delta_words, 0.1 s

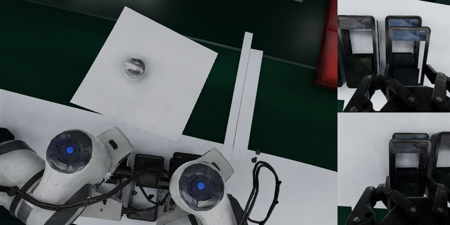R 40 840 -12, -2 100 -2, -99 -1 13, 77. L -159 841 21, -2 100 -7, -99 -1 12, 76. Camera 898, 0 98 21, 100 0 0

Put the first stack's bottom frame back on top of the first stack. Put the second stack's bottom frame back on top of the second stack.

R left 4 down 2 near 11 tipaway 1 tipright 1 close 41 L right 3 near 19 tipaway 2 close 40
